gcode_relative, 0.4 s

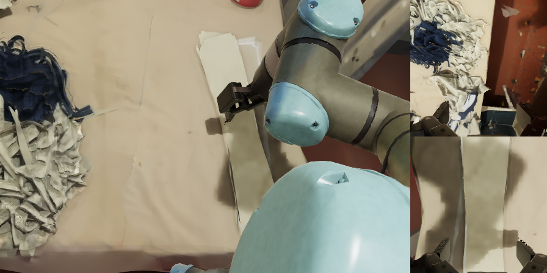R 392 -313 59, 3 1 -100, -9 100 1, 88. L 376 354 416, 46 -1 -89, 0 100 -1, 88. Camera 3 2 858, 39 -25 -89, -10 -97 23

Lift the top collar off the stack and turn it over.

T1 G91 G1 X-4.2 Y3.2 Z-6.8 A-0.6 B0.4 C0.0 S87.6
